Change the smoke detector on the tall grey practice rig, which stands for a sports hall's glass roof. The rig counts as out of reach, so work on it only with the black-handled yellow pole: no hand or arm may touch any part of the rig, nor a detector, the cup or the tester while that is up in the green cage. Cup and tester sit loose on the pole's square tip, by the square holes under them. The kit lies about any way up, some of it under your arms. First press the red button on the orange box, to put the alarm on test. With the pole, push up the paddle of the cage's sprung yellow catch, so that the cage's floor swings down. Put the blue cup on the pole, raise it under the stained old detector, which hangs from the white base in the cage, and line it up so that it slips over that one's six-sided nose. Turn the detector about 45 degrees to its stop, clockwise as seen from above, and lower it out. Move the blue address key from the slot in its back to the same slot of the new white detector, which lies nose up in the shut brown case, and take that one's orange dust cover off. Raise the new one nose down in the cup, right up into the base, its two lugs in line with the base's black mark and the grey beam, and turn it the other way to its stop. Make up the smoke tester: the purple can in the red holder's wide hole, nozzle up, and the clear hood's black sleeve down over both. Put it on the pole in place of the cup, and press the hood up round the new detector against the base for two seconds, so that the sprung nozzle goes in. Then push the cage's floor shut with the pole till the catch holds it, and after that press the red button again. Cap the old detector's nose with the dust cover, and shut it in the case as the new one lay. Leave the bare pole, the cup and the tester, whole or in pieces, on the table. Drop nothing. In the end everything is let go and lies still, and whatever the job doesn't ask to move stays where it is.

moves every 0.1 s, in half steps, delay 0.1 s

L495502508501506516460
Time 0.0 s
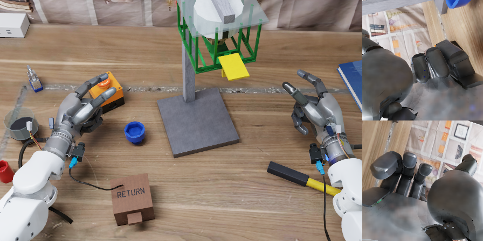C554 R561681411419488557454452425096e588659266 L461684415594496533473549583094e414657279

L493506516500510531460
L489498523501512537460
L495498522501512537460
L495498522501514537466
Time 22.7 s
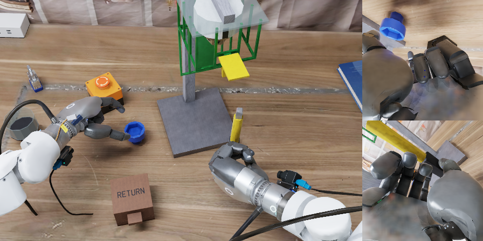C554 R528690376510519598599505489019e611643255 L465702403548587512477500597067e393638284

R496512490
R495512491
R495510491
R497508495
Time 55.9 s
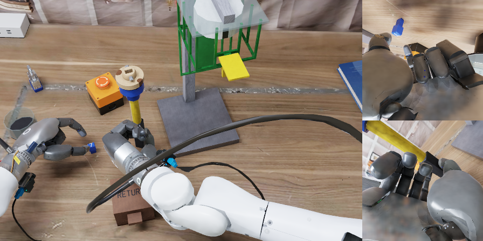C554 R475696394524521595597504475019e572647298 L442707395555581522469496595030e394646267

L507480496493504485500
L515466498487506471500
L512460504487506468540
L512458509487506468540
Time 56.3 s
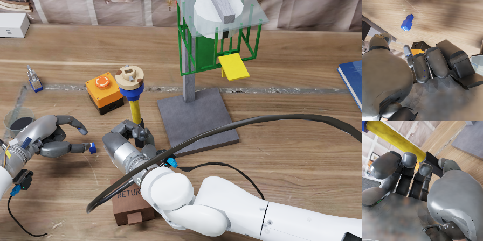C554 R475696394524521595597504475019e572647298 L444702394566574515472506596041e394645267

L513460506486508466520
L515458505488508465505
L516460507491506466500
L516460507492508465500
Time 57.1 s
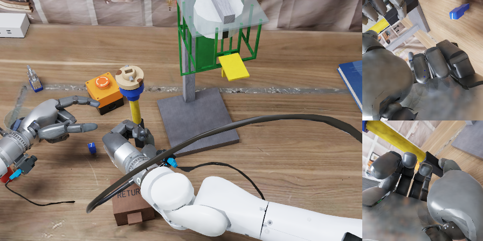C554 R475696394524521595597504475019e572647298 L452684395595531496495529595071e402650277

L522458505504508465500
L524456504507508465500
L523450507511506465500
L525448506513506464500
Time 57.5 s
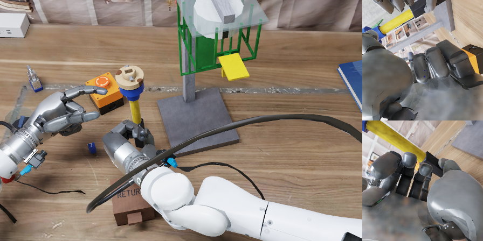C554 R475696394524521595597504475019e572647298 L457674395599505490509525596071e411653284

L526444508516506464500
L526442508518504468500
L526440508521500469500
L528440507522500467500
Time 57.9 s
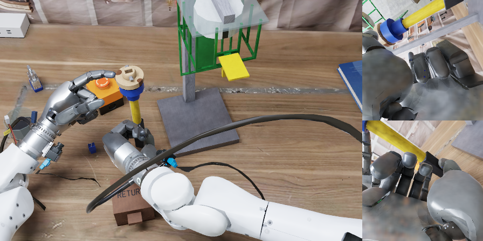C554 R475696394524521595597504475019e572647298 L463664395598484485517512598071e422655293

L517466508512500481500
L503490512
L490502504
L496502500
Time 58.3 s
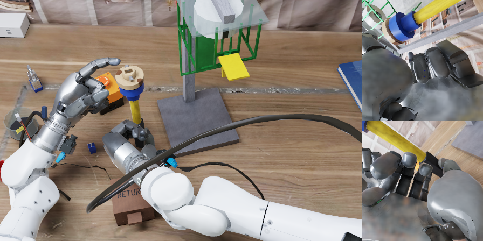C554 R475696394524521595597504475019e572647298 L467656396594472483518501598071e432651303

hold
hold
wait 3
L509496499501500502500
L520494497
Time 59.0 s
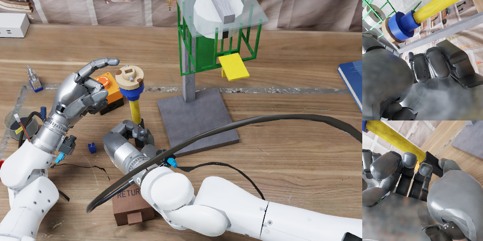C554 R475696394524521595597504475019e572647298 L466656396594472483518501598071e432651303

L526496493502502503500
L527498490e500508488
L516498495
L516500492e500504493
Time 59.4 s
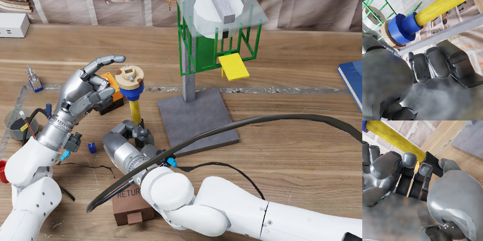C554 R475696394524521595597504475019e572647298 L470655396595473483518499598071e432653300

L517500494
L519500493e502506492
L517500494
L517500494
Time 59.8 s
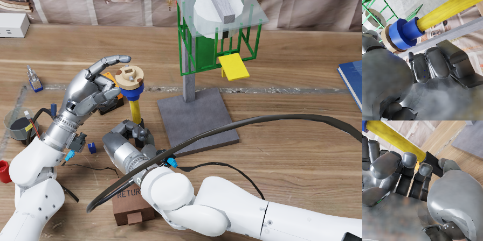C554 R475696394524521595597504475019e572647298 L473654395595474483518499598071e431655297

L517500494
L513500494
L507502496
L503504498
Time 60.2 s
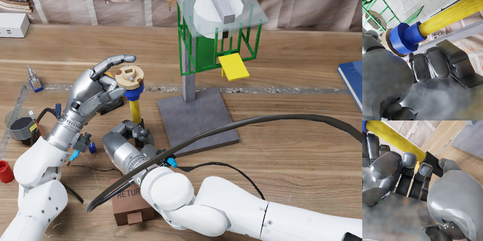C554 R475696394524521595597504475019e572647298 L475653395595474483518499598071e431656295

L503504498
L503504498
L503504498
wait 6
L503502498
L505506497
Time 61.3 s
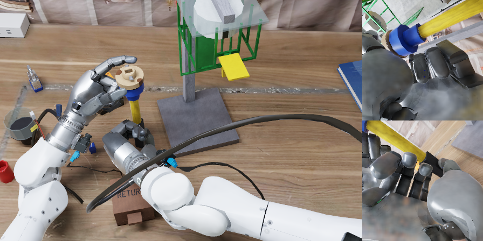C554 R475696394524521595597504475019e572647298 L476654394595474482518500598071e431656295

L505504497499500498461
L503502501499500498461
L500500500500500500484
L500500500500500500484
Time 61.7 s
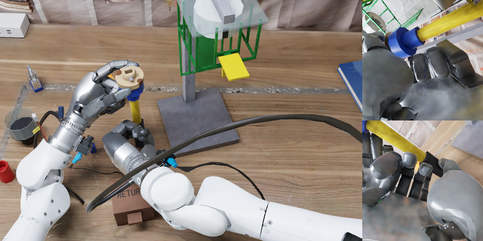C554 R475696393524521595597504475019e572647298 L476655394595473483518500598053e432656295

L500500500500500500484
L500482500
L500464500
L499466498
L502478496
L501486497
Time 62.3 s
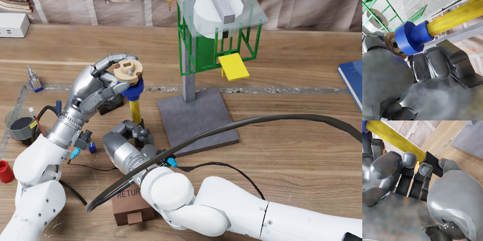C554 R475696394524521595597504475019e572647298 L476650394595473483518500598053e429658291

L499488498
L500490500
L500494500
L469496503499500503490
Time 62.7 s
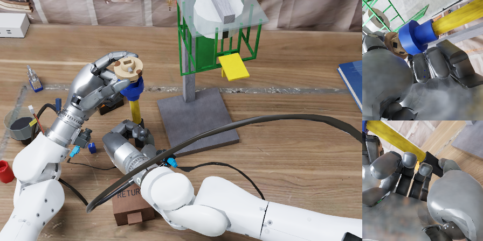C554 R475696394524521595597504475019e572647298 L476648394595473483518500598053e427658290

L439496507501500506490
L420492512501498506490
L437502501501500521490
L455514488499504533490
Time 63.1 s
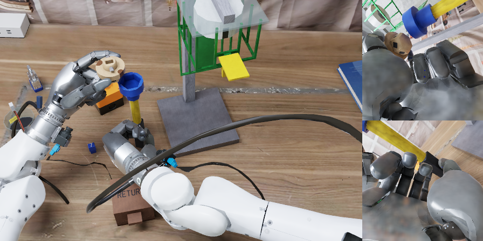C554 R475696394524521595597504475019e572647298 L466649395596479482519502598053e422656291

L464516480500504538490
L472516477500504538490
L473516475500506538490
L473516475500506538490
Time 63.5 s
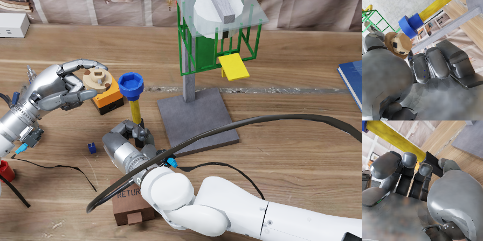C554 R475696394524521595597504475019e572647298 L459654391598505479521509597053e408651286

L472516477499504536490
L474516476499504536490
L476516477501506537490
L476514477503506538490
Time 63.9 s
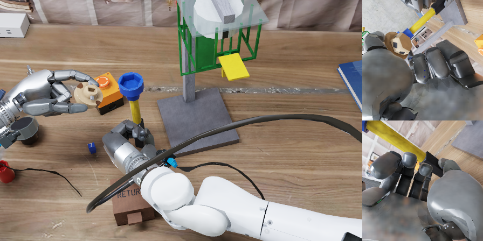C554 R475696394524521595597504475019e572647298 L454659386592531475521516596053e397644281

L476514480503506538490
L477514479504506537490
L480514482506506536490
L481516481506506536490
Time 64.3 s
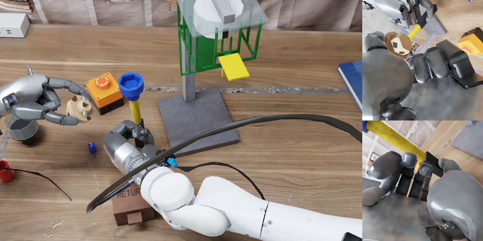C554 R475696394524521595597504475019e572647298 L449664382578556472520520596053e389635278

L482514483506506536490
L484516482506506536490
L485514483508506535490
L485516483510508536490
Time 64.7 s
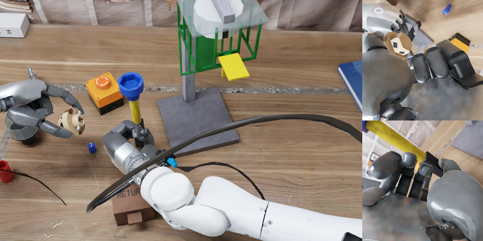C554 R475696394524521595597504475019e572647298 L444669378558576472518522596053e383627275

L488516484512510535490
L491514485512508535490
L492514486512508535490
L493516485512510535490e496496486
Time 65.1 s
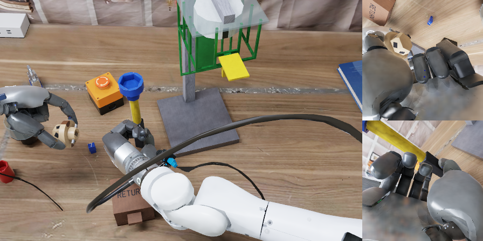C554 R475696394524521595597504475019e572647298 L440673375534591476518519597053e379619272

L494516487513510532490e501512486
L498512489515510528490
L496510490517512532490
L497514488515512533490e501510486
